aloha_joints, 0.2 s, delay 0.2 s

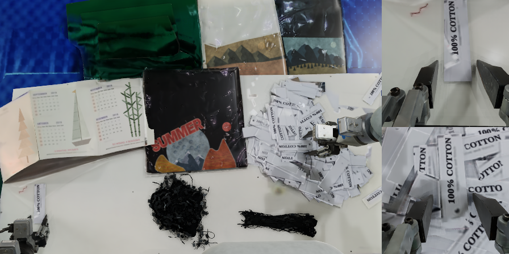R joints -42 47 -10 61 -8 9 -63, 398 -266 25, 0 50 -87, 100 -1 0, 47. L joints 107 -67 -54 -81 -20 6 23, 197 501 13, 64 3 -77, 4 -100 0, 44. Camera 102 71 1408, 25 0 -97, -1 -100 0
[1.865, -1.176, -0.937, -1.422, -0.348, 0.106, 0.406, 0.43, -0.741, 0.823, -0.174, 1.066, -0.137, 0.163, -1.091, 0.46]

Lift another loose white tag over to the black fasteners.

[1.865, -1.176, -0.937, -1.422, -0.348, 0.106, 0.406, 0.44, -0.740, 0.828, -0.176, 1.055, -0.140, 0.169, -1.087, 0.47]
